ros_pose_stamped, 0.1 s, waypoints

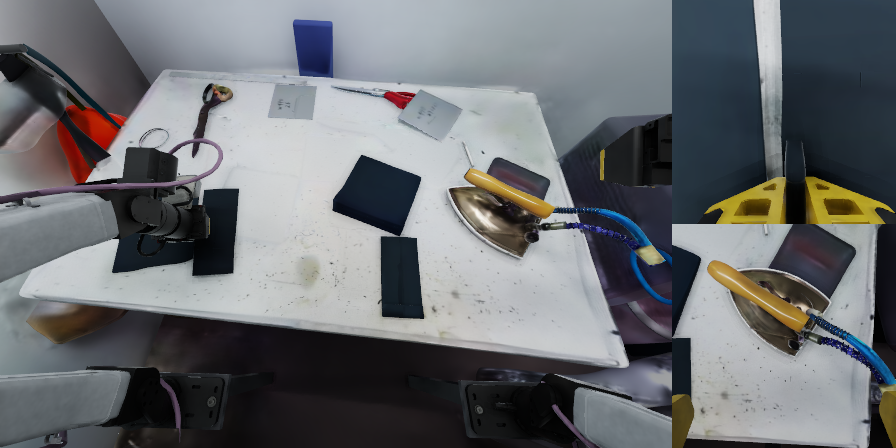R 273 -355 299, 44 -1 -90, -2 -100 1, 94. L 317 323 31, 35 9 -93, 13 -99 -5, 8. Camera 63 12 552, 46 2 -89, 2 -100 -1
right_pose: {position: {x: 0.2727, y: -0.3554, z: 0.2994}, orientation: {x: 0.974, y: -0.010, z: 0.228, w: 0.005}}
right_gripper: {position: 0.0943}
left_pose: {position: {x: 0.3169, y: 0.3226, z: 0.0305}, orientation: {x: -0.981, y: -0.060, z: -0.181, w: 0.036}}
left_gripper: {position: 0.0084}

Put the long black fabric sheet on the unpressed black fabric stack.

right_pose: {position: {x: 0.2727, y: -0.3553, z: 0.2995}, orientation: {x: 0.974, y: -0.010, z: 0.228, w: 0.005}}
right_gripper: {position: 0.0944}
left_pose: {position: {x: 0.3240, y: 0.3084, z: 0.0960}, orientation: {x: -0.976, y: -0.066, z: -0.196, w: 0.066}}
left_gripper: {position: 0.0000}
